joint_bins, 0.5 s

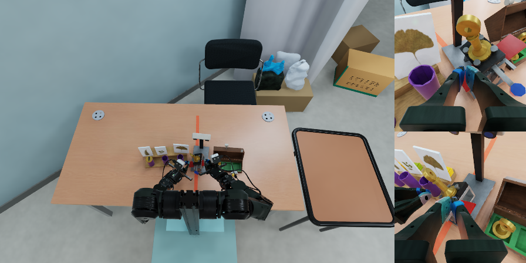R joints 11 40 -55 90 52 -8 3, 305 -61 143, 74 52 -43, 46 -86 -24, 0. L joints -3 -17 34 61 -12 -9 -18, 318 38 88, 78 -55 -31, -58 -82 0, 0. Camera -179 -37 1311, 50 2 -87, 1 -100 -1

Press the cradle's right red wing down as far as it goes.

131 115 126 110 123 133 131 0 131 126 127 138 127 130 134 0
